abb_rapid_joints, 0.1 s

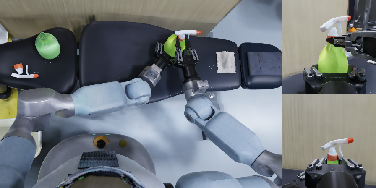R joints -58 20 -15 107 53 28 30, 530 -316 130, 99 13 -9, 13 -99 1, 30. L joints 15 -92 60 -67 -51 -6 -36, 539 -322 50, 76 -61 -21, -63 -78 0, 81. Camera 140 0 986, 19 -17 -97, -3 -99 16
T_ROB_R: MoveAbsJ [-57.8,20.5,-14.9,107.4,52.8,27.7,29.8], vmax, fine, tool0;
T_ROB_R: g_MoveTo 29.7;
T_ROB_L: MoveAbsJ [14.9,-92.4,60.1,-66.8,-51.5,-6.1,-36.4], vmax, fine, tool0;
T_ROB_L: g_MoveTo 81.5;

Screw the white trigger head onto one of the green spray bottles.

T_ROB_R: MoveAbsJ [-58.1,20.4,-15.1,107.2,53.0,27.7,29.6], vmax, fine, tool0;
T_ROB_R: g_MoveTo 0.0;
T_ROB_L: MoveAbsJ [13.8,-90.5,60.2,-67.5,-52.1,-6.2,-31.6], vmax, fine, tool0;
T_ROB_L: g_MoveTo 100.1;
